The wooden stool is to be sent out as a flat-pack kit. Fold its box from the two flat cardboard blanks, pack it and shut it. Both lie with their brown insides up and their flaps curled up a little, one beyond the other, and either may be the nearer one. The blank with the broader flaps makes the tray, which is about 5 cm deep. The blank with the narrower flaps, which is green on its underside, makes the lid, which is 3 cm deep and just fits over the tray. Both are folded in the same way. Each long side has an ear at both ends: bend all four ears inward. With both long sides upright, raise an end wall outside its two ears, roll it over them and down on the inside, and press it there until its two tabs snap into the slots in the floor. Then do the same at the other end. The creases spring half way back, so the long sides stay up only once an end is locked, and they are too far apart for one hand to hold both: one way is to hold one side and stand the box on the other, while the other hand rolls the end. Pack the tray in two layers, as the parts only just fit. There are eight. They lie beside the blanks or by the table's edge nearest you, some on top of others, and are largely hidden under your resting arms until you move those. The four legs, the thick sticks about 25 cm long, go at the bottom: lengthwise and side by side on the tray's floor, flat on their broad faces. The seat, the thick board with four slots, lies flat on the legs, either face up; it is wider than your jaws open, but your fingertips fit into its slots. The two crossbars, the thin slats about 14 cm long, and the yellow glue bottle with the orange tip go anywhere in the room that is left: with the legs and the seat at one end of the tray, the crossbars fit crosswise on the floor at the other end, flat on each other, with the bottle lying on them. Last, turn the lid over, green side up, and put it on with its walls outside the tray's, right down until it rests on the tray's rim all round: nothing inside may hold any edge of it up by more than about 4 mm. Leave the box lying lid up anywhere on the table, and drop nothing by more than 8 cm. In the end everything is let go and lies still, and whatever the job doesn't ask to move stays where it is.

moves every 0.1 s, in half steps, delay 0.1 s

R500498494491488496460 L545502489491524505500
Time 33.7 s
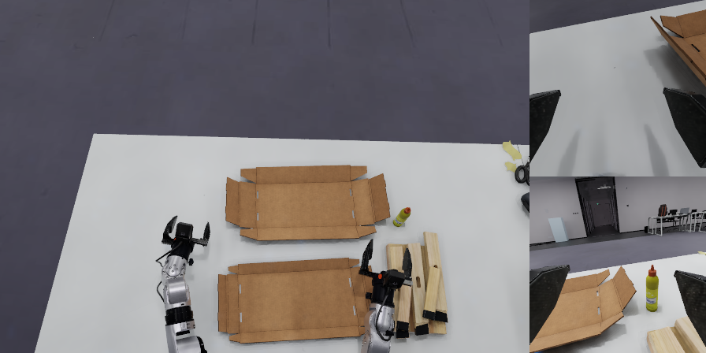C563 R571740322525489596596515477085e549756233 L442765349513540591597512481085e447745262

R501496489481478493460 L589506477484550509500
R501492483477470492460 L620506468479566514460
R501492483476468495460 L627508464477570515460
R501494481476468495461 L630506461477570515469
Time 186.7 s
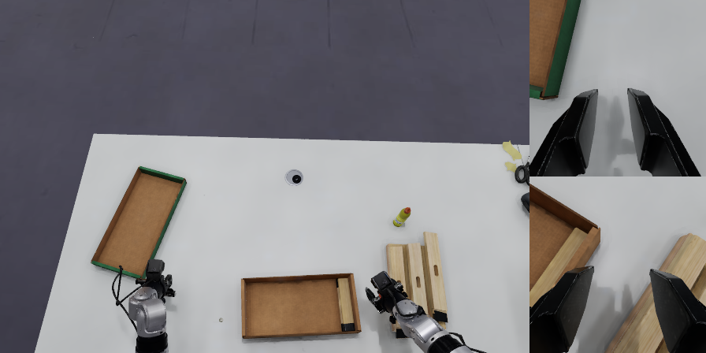C563 R566761303486578561592488537045e584694241 L426770311504584554600500493024e434739250

R588494479502582522500
R590492472502582522500
R563496480502554514500
R532504487500528506500
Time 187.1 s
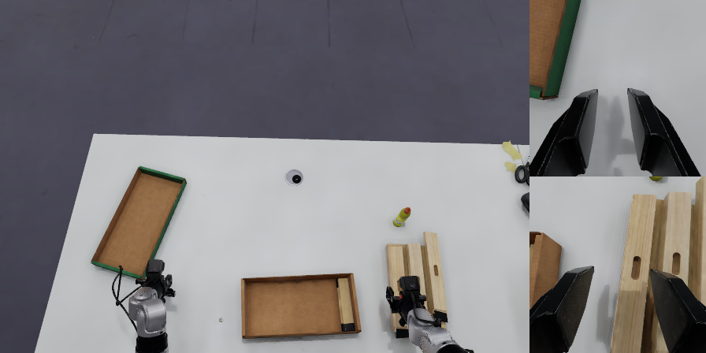C563 R580759300505576564600499494045e582690239 L426770311504584554600500493024e434739250

R514506490498510501500
R507502496
R507502496
R508500498
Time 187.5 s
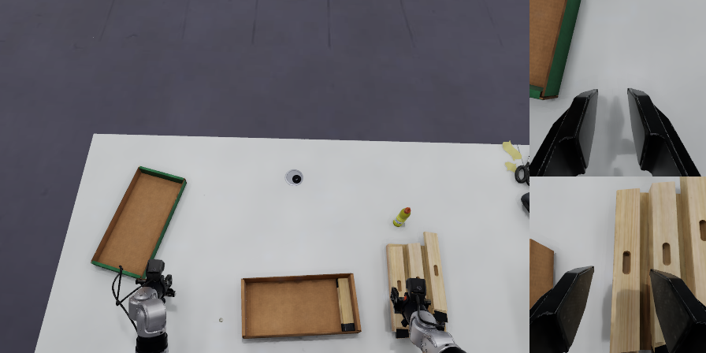C563 R580760299506577564600500490045e582689239 L426770311504584554600500493024e434739250

R505500496
R506500498
hold
hold
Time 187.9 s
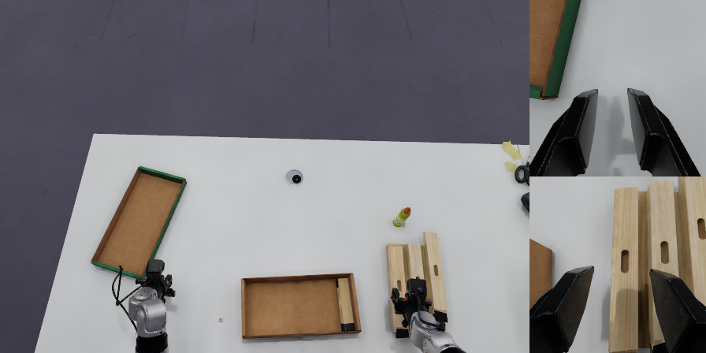C563 R581760299507577563599499490045e583692240 L426770311504584554600500493024e434739250

hold
R503540518500498500500
R504582534500494500500
R506578529501494496500
R516550518504496491500
R512524507502498493500
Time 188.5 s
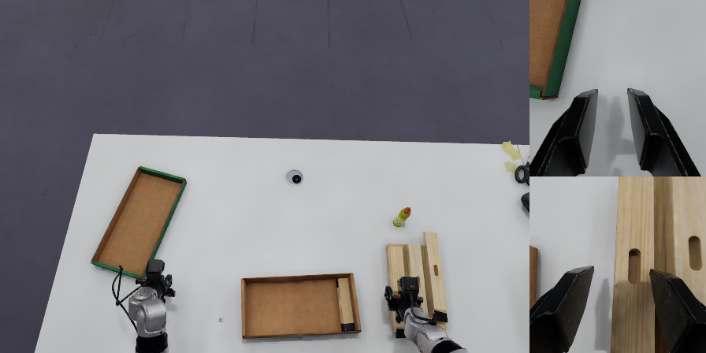C563 R581772304506576564600500491045e586702243 L426770311504584554600500493024e434739250

R501524498
R499512496
hold
R497498503502498499460
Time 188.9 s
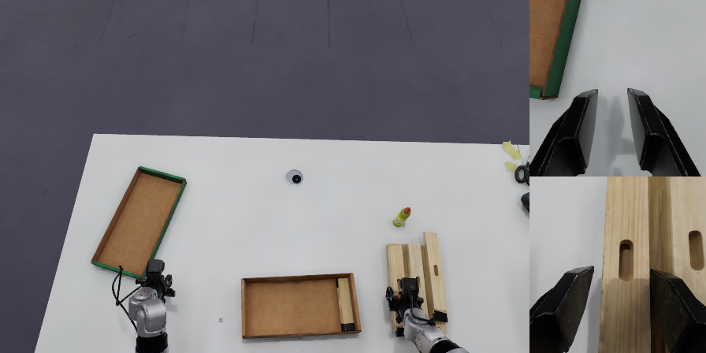C563 R582776303506577563600499491045e586705244 L426770311504584554600500493024e434739250

R495498504502498499460
R495500504502498499467
R495498504502498499467
R497498503500498500467
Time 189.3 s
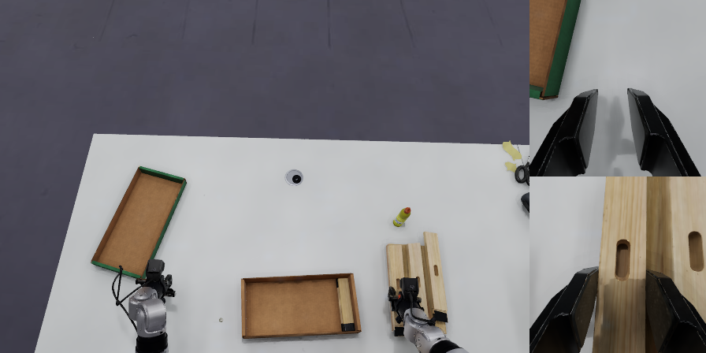C563 R582776303506577564600499491034e586705244 L426770311504584554600500493024e434739250

hold
hold
hold
hold
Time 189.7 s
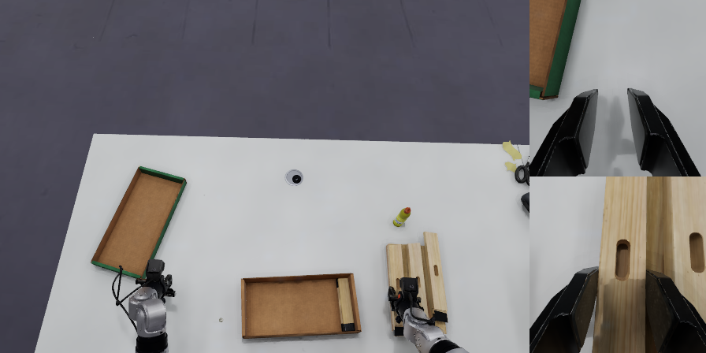C563 R582776303506577564600499492034e586704243 L426770311504584554600500493024e434739250

R500478500
R500456500
R465456508500478500490
R427472515501452502490
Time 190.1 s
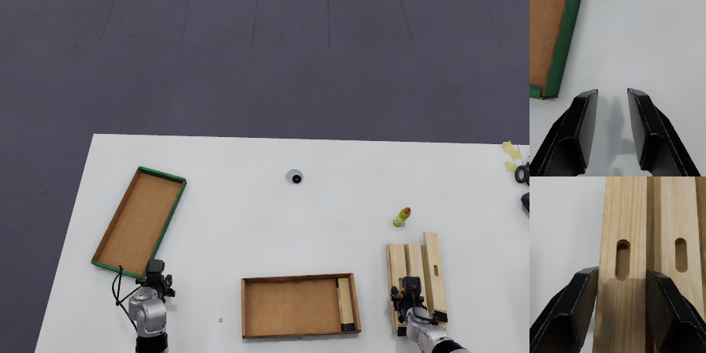C563 R581770303505577563600498495034e586701243 L426770311504584554600500493024e434739250

R414480512498436501490
R422480510498432499490
R428476504499432498490
R435476498499432498490
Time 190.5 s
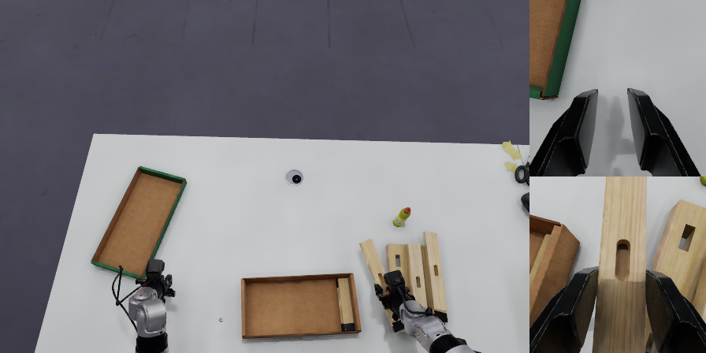C563 R566767305478578559594500535034e586700244 L426770311504584554600500493024e434739250

R431476493501432498490
R427478492501432498490
R414484489501432498490
R405488488502430499490
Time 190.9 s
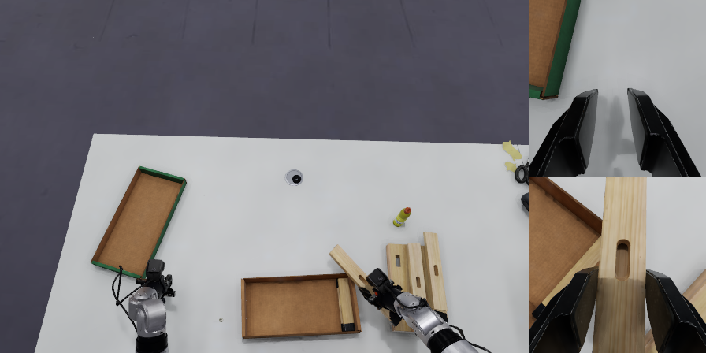C563 R553764303457578545572499570034e586702247 L426770311504584554600500493024e434739250

R395492488502430499490
R391496490502432499490
R383500490502434499490e480568570
R381504490501434498490e465566581
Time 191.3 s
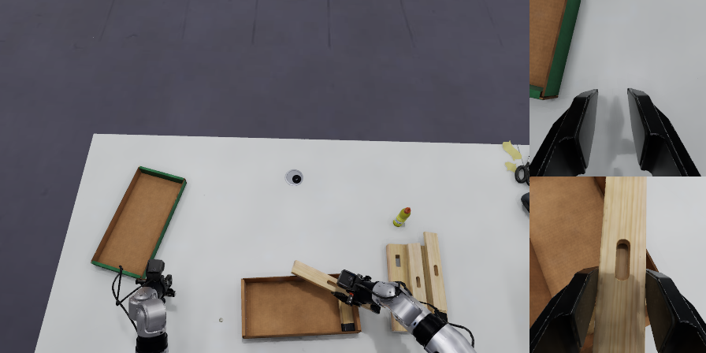C563 R532763301440577522536500593034e583711256 L426770311504584554600500493024e434739250

R377504493501434498490
R379504499503436497490
R428512496501460496490
R477510500501484496490
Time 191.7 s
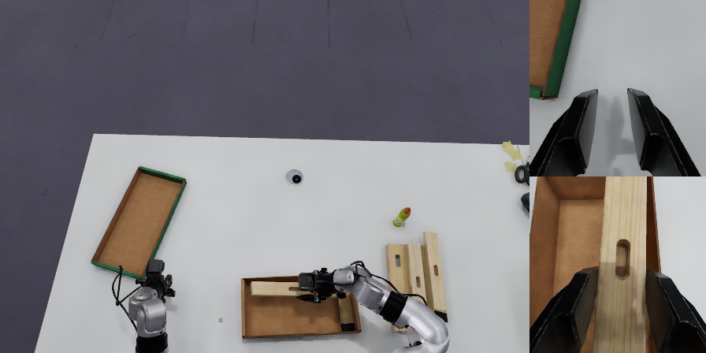C563 R510764299436577498497500600034e576719269 L426770311504584554600500493024e434739250

R503502503
R496496501
R494494502
R494494502
R494494502
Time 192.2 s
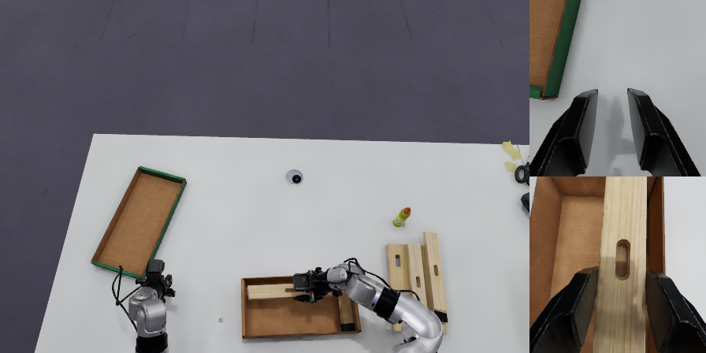C563 R511765299437578499497500600034e574720271 L426770311504584554600500493024e434739250

R494494502
R496496499
hold
hold
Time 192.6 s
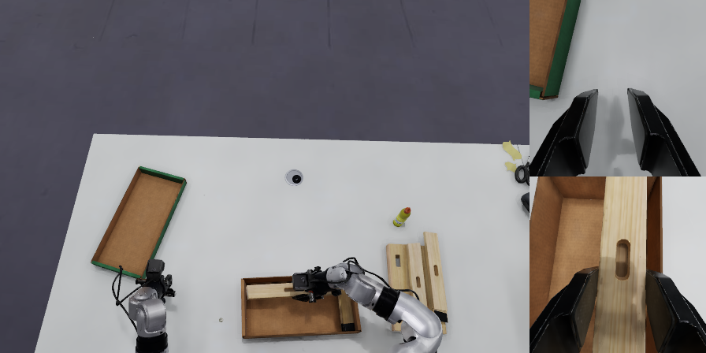C563 R510764300437578499497499600034e574721271 L426770311504584554600500493024e434739250

hold
R504524499
R508550500499500502490
R498554501
R484544502
R486544502
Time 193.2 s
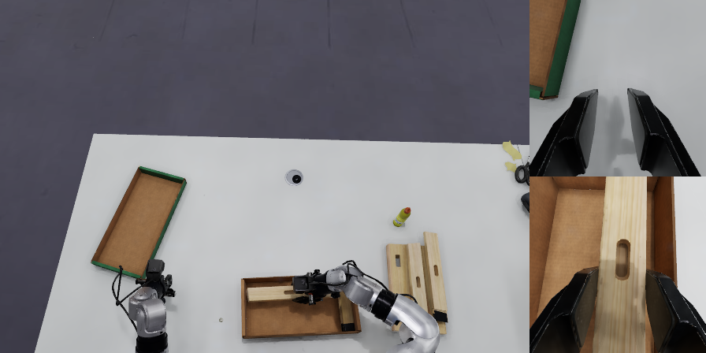C563 R509771299435576498496500600034e573724271 L426770311504584554600500493024e434739250

R499554502
R507550502
R507540502
R504528501
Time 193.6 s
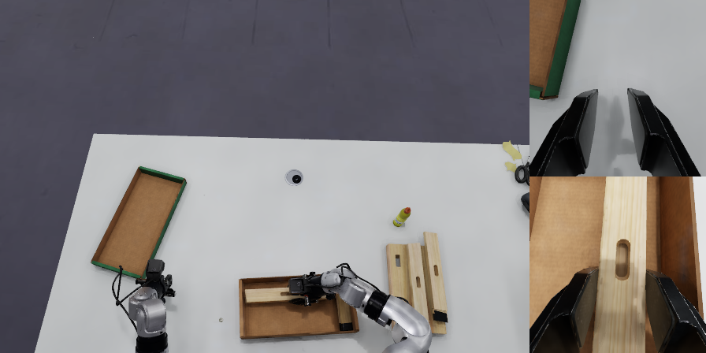C563 R509779300436577498497500600034e571728271 L426770311504584554600500493024e434739250

R504520499
R503512497
R503508495
R501506496500500500514
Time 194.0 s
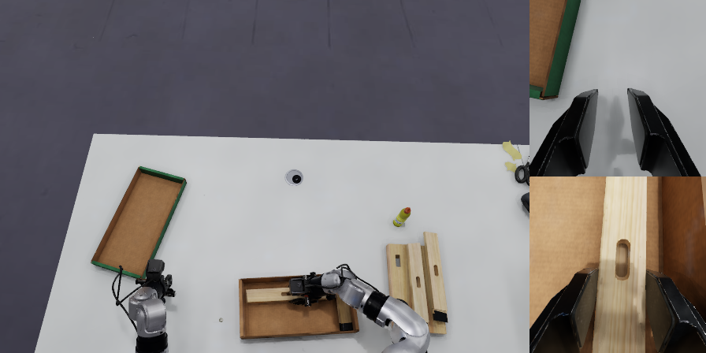C563 R509781300436577498497499600034e570729271 L426770311504584554600500493024e434739250

R501506496500500500509
R501506496500500500507
R501506496
R501504496
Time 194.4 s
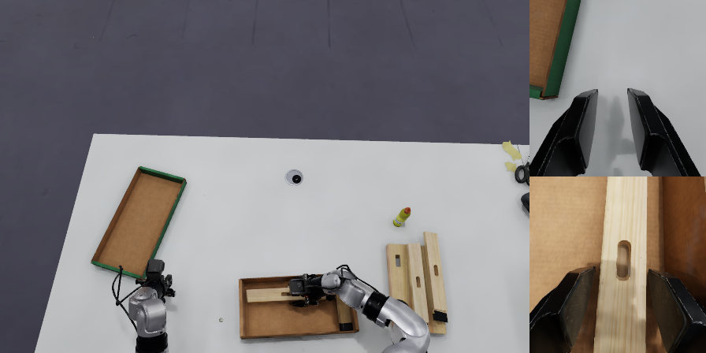C563 R509781300436577499497499600042e570729271 L426770311504584554600500493024e434739250

hold
R499466498
R500432500
R498406501
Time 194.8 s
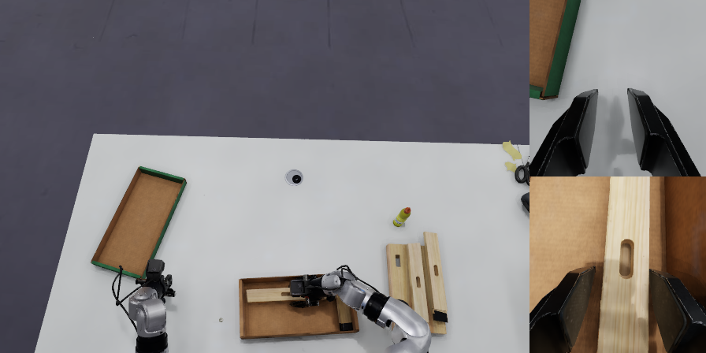C563 R510777300437578499497498600042e571727271 L426770311504584554600500493024e434739250

R493400498
R514440527505518482500
R535478559514534461500
R565500573519550451500
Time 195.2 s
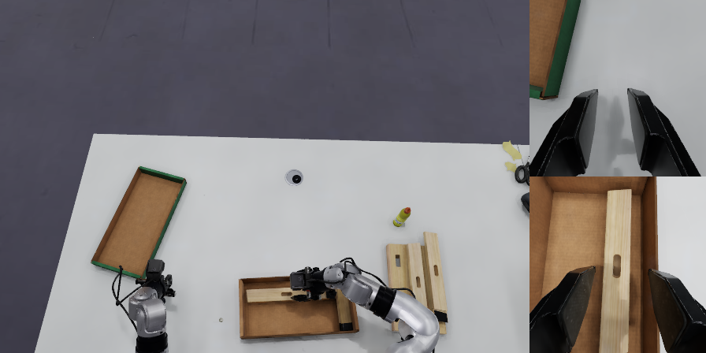C563 R511765304445583508504494600042e572720274 L426770311504584554600500493024e434739250

R583504572519556451500
R606498557516566462500
R618486549520570474500
R634480526518576491500
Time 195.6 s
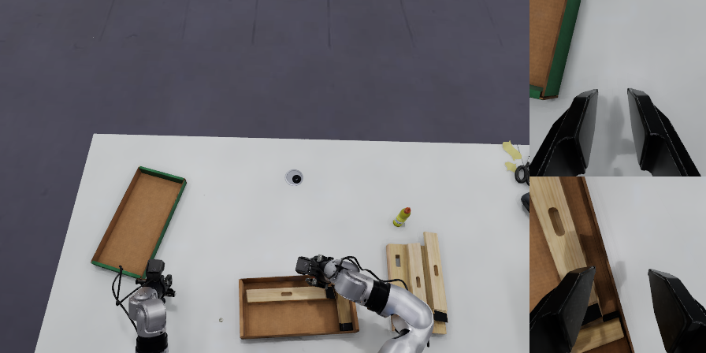C563 R528766315475591532537479590042e572719273 L426770311504584554600500493024e434739250

R636472509520574503500
R636466495519574515500
R632460489523570523500
R632460481523570529500
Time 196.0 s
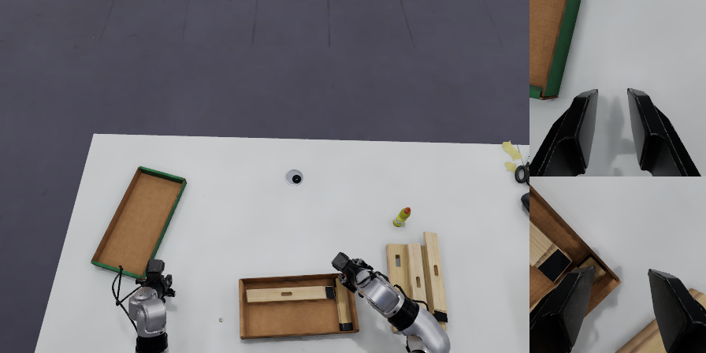C563 R553766312489588546574476563042e580724259 L426770311504584554600500493024e434739250

R627456480525568530500
R626456476526568532500
R632460475526570532500e512488395
R637466469525572530500e501492410
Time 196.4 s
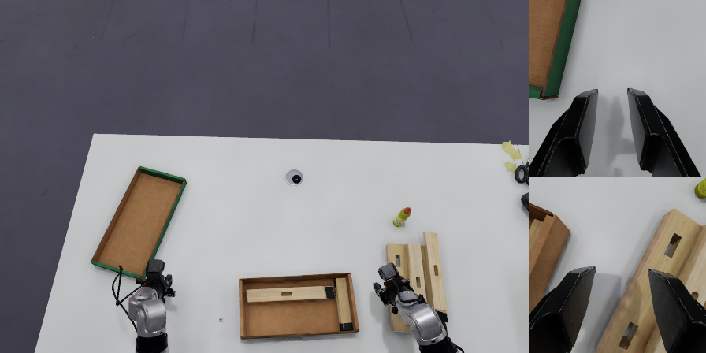C563 R576764304496583556596489524042e585725240 L426770311504584554600500493024e434739250

R638470467523572529500
R591474482518546518500
R546480495510522505500
R513488502504504501500
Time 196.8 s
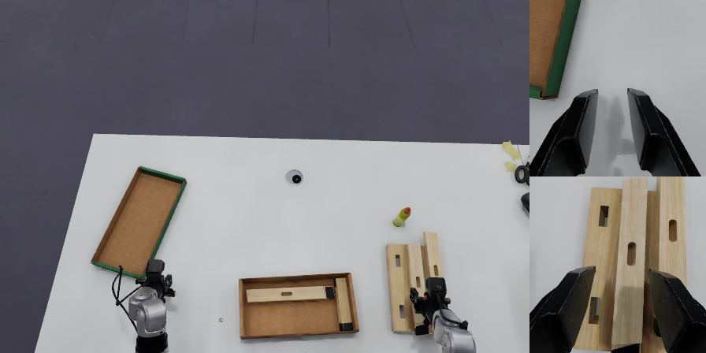C563 R593760300505577564600499493042e584725230 L426770311504584554600500493024e434739250

R508498498
R506498498
R508498498
R506500498
